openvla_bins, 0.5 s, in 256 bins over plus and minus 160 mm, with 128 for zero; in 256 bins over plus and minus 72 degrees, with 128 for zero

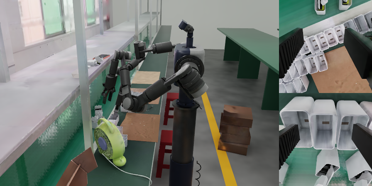R -184 171 1913, -30 89 34, -3 34 -94, 66. L -220 53 1750, -23 86 45, 50 -29 82, 52. Camera 874, 0 -94 -34

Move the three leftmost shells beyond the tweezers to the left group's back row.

147 73 121 128 128 128 223 128 128 128 128 128 128 186
